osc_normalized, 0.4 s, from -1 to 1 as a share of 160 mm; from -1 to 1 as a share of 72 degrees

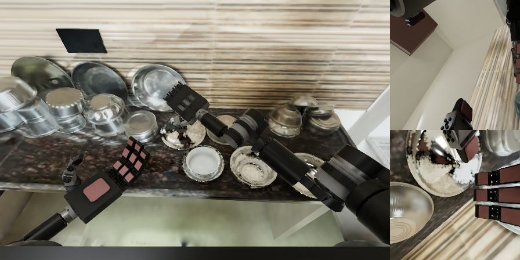R 709 65 98, 9 76 -64, 100 -9 4, 46, tips -24 92 161, -31 137 165, -36 159 142, -33 178 115. L 425 315 204, 90 22 39, -16 97 -18, 118, tips -32 -93 163, 55 -218 212, 50 -244 186, 47 -261 153. Base. Camera 110 1 685, 66 1 -75, 0 -100 -1

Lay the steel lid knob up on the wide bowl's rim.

[0.023, 0.019, -0.097, 0.003, -0.006, 0.000, 0.24, 0.000, 0.000, 0.000, 0.000, 0.000, 0.000, 0.000, 0.000, 0.000, 0.000, 0.000, 0.000, 0.000, 0.000, 0.000, 0.000, 0.000, 0.000, -0.92, 0.000, 0.000, 0.000, 0.000, 0.000, 0.000, 0.000, 0.000, 0.000, 0.000, 0.000, 0.000, 0.000, 0.000, 0.000]
